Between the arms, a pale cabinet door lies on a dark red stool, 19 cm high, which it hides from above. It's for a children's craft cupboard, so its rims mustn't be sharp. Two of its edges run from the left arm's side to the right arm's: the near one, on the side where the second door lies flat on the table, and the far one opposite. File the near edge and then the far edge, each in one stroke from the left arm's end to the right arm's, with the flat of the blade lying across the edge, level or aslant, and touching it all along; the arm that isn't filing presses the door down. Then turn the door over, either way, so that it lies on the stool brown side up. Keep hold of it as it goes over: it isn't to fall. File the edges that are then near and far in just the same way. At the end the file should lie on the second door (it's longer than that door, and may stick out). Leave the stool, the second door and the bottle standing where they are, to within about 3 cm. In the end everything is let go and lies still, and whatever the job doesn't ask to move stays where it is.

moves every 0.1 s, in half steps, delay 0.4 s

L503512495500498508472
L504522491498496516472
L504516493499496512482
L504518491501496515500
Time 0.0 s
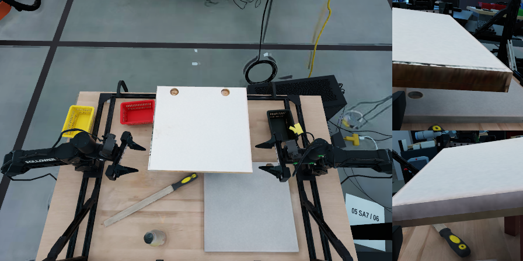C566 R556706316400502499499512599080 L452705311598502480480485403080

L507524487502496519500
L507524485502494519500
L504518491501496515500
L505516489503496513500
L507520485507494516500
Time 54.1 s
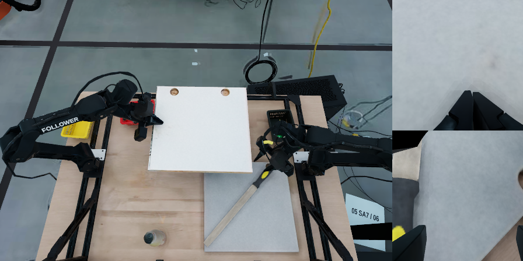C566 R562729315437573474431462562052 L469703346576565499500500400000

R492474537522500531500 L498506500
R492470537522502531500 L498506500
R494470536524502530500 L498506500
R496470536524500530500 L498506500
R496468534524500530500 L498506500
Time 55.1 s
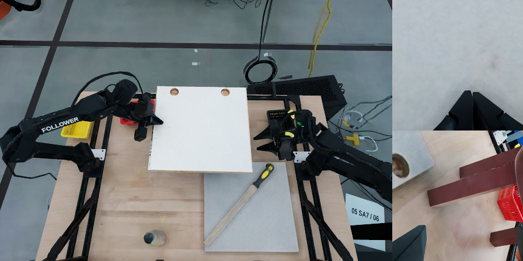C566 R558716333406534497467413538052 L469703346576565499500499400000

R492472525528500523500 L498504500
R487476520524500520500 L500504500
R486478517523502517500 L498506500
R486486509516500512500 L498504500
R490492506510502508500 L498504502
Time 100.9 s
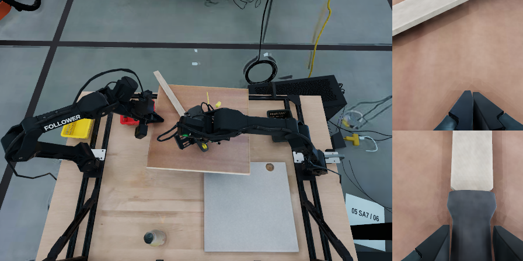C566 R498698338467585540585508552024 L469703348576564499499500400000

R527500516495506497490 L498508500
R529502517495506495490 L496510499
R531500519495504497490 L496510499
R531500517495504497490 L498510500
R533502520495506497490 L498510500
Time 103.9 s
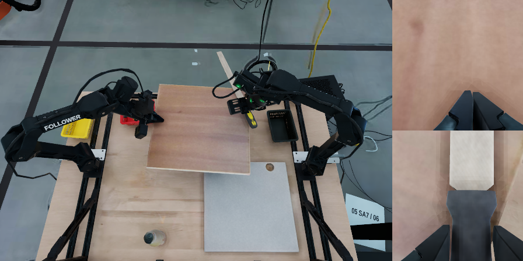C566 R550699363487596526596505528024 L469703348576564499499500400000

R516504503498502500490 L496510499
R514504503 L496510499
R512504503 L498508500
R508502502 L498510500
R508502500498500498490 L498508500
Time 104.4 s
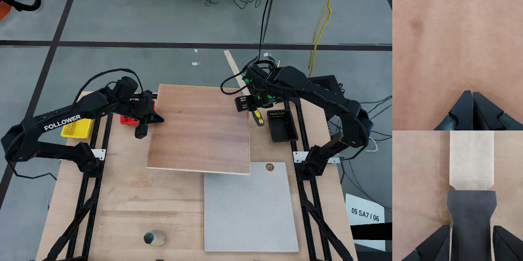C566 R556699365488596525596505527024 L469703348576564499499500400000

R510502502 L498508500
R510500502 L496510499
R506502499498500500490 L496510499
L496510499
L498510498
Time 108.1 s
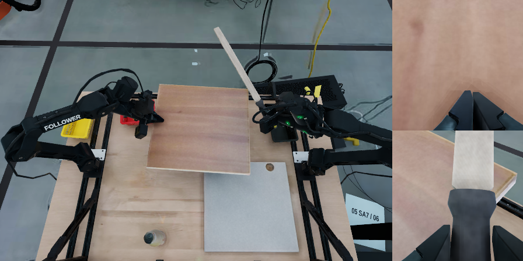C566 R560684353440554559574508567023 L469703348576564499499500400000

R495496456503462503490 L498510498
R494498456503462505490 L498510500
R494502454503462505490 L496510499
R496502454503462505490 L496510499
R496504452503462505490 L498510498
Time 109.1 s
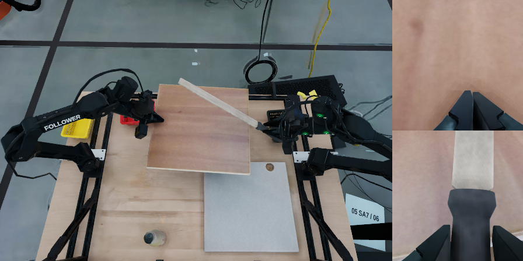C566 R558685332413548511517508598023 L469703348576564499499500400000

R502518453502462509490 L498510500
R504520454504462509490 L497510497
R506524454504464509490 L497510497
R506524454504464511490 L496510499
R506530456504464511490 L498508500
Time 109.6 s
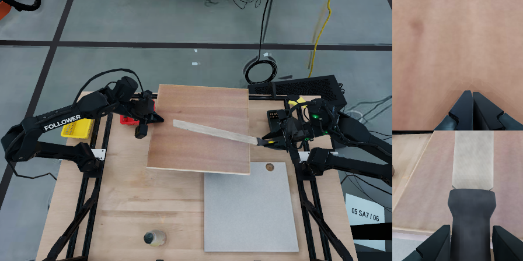C566 R557689320412544482483506598023 L469703348576564499499500400000

R508534457503462513490 L498508500
R509542461503464513490 L498510500
R508550463503464513490 L498510500
R506560473502468511490 L497510497
R505566479502472509490 L496510499
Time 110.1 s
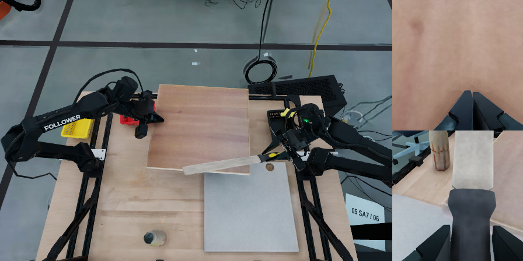C566 R559696309418536456453501588023 L469703348576564499499500400000

R503556484501478506490 L496510501
R500558492502484502490 L498510500
R500566498500490498490 L498510500
R502572500500492498490 L498508500
R504570501501494496490 L496508499
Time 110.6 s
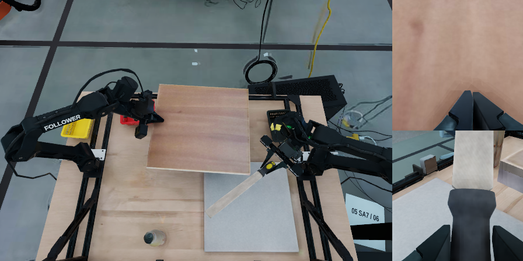C566 R561711302430531436432496573023 L469703348576564499499500400000

R508570502501496494490 L498508500
R510570502502498492490 L498508500
R506542501 L498510500
R506534499501498496490 L496510499
R509538498 L496510499
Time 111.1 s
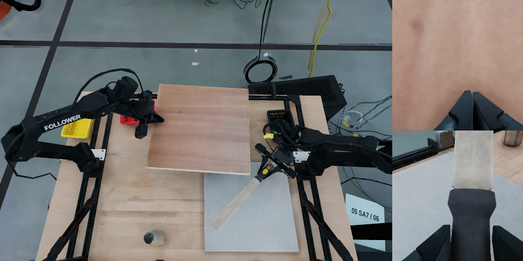C566 R562728301436533431427499568023 L469703348576565499499500400000

R511540496501500496490 L496510499
R509530498 L498510500
R502520500511500488490 L498510500
R500514502521500480490 L496510499
R500512502526500475490 L496510499
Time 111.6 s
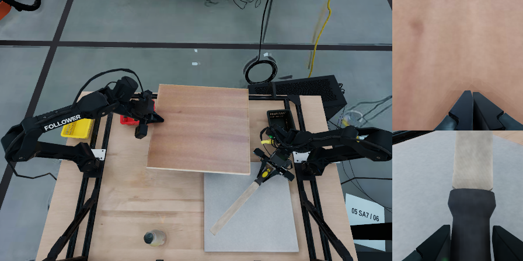C566 R564739301438536431426500567023 L469703348576564499499500400000

R500512502526500475490 L498510500
R498508502528500477490 L498510500
R498510502528500477490 L496510499
R498510502528502477490 L496510499
R497510503528502477490 L496510499
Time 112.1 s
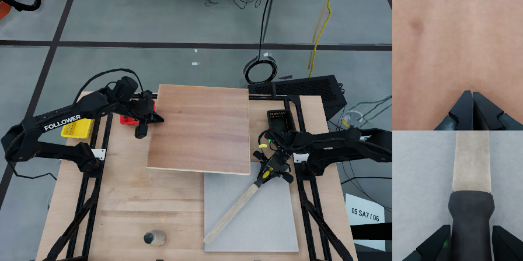C566 R565743301446557438425502566023 L469703348576564499499500400000

R500510502526502477490 L496510499
R499510504528502476490 L498510500
R500508502523500479490 L498508500
R499506504520500484490 L497510497
R500506502515502489490 L496510499
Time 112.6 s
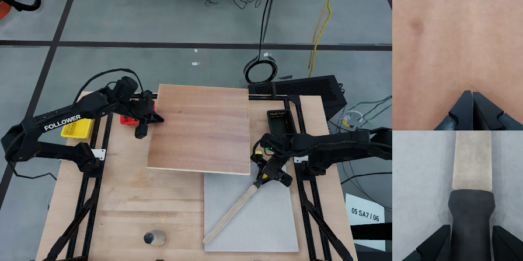C566 R565746301460579454425501566023 L469703348576564499499500400000

R500506502512502490490 L498508500
R500504502506500493490 L498510500
R502504502 L498508500
R502504502 L498508500
R502504502 L496510499
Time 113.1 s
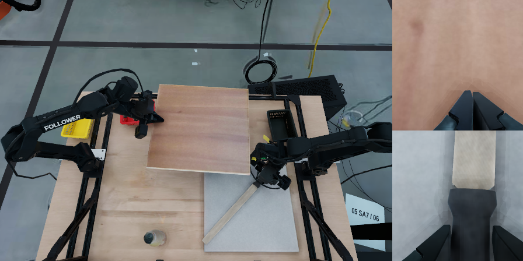C566 R565747301471590467425500566023 L469703348576564499499500400000

R502504502 L496510499
R502504502 L496510499
R502502502 L498510498
R502504502 L498508500
R502504502 L496510499
R502500502502502500530 L496502499
R502496502502502500530 L494496499
R502496502502500498525 L494486501
R500492500500500500506 L494482501
R500478502 L496472501500500498540
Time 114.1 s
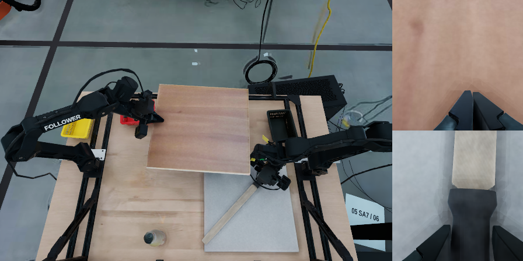C566 R565747301473590467425501566026 L469703348576565499499500400000

R501464504 L496470499500500500540
R501452504 L494470499500500500540
R501448504 L494470501502500500523
R501462504 L496482501502500500510
R502482502 L498490500
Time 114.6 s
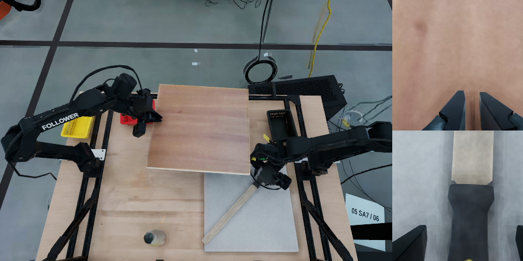C566 R566744302473591469425501566051 L468698349575566499500498400028

R500490500 L498496500
R500490500 L500494500
R500490502 L500496500
R498488502 L498496500
R498488502 L498496500
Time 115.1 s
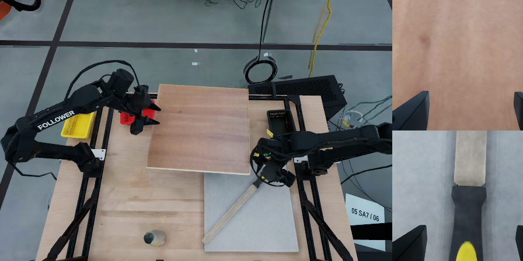C566 R566736303473591469425501566051 L467694349575566499500499400051

R500490502 L500496500
R500492500 L500498500
R500496500
hold
hold
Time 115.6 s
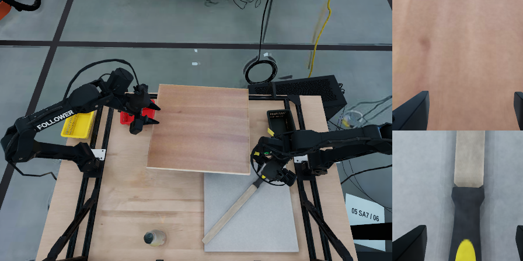C566 R566734303473591468425501566051 L467693348575566499500499400051

hold
hold
hold
hold
hold
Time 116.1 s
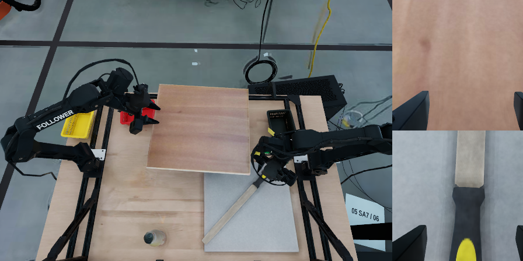C566 R566733303473591468425501566051 L467693348575566499500499400051

hold
hold
hold
hold
hold
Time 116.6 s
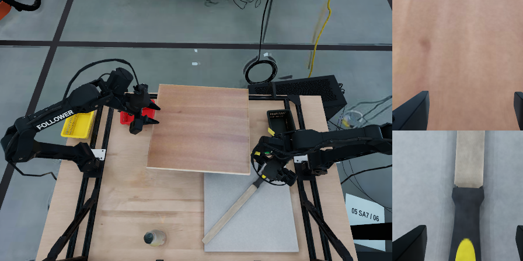C566 R566733303473591469425501566051 L467693348575566499500499400051

hold
hold
hold
hold
hold
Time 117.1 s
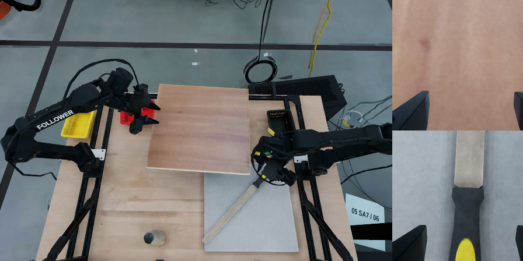C566 R566733303473591469425501566051 L467693348575566499500499400051

done
